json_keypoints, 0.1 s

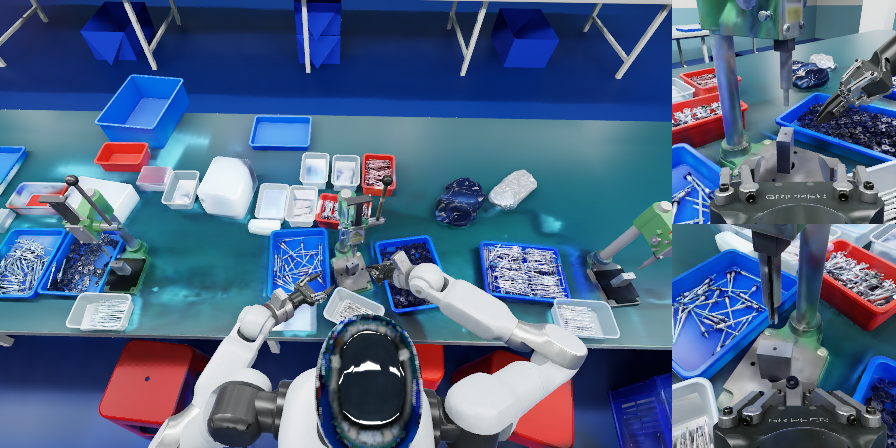R 513 -54 122, 49 50 -71, 71 -71 0, 14. L 444 89 153, 68 -64 -36, -68 -73 0, 60. Camera -101 36 1273, 57 3 -82, 5 -100 1
{"right": {"points": [453.8, -113.3, 207.7, 501.3, -41.8, 122.1, 525.0, -65.5, 122.1]}, "left": {"points": [362.6, 165.6, 195.9, 417.0, 59.9, 152.5, 471.9, 118.6, 152.7]}}

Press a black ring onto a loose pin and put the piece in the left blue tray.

{"right": {"points": [456.7, -82.6, 210.9, 505.3, -11.8, 125.9, 526.1, -31.8, 126.0]}, "left": {"points": [362.5, 165.4, 195.9, 417.2, 60.1, 152.4, 471.5, 118.3, 152.6]}}
